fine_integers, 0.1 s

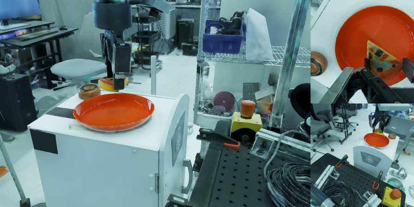R 533 2 85, 2 2 -100, -71 71 0, 55. Camera 242 476 278, 35 -84 -41, -92 -38 0
53294,233,8543,-11904,28803,122,5528

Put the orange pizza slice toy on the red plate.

55965,1353,6128,-13535,28374,-33,1618
